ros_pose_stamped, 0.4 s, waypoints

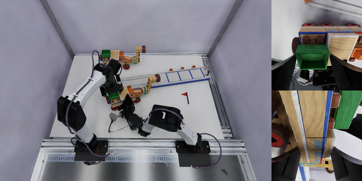R 275 90 106, 90 45 1, 0 -1 100, 64. L 286 174 157, 23 8 -97, 36 -93 1, 78. Camera -173 15 960, 51 2 -86, 1 -100 -2
right_pose: {position: {x: 0.2746, y: 0.0902, z: 0.1057}, orientation: {x: 0.372, y: 0.599, z: 0.604, w: 0.372}}
right_gripper: {position: 0.0635}
left_pose: {position: {x: 0.2856, y: 0.1741, z: 0.1574}, orientation: {x: -0.976, y: -0.180, z: -0.121, w: 0.017}}
left_gripper: {position: 0.0782}

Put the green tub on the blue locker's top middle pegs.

right_pose: {position: {x: 0.2745, y: 0.0902, z: 0.1058}, orientation: {x: 0.372, y: 0.599, z: 0.604, w: 0.372}}
right_gripper: {position: 0.0231}
left_pose: {position: {x: 0.2882, y: 0.1760, z: 0.1905}, orientation: {x: -0.977, y: -0.178, z: -0.120, w: 0.020}}
left_gripper: {position: 0.0784}
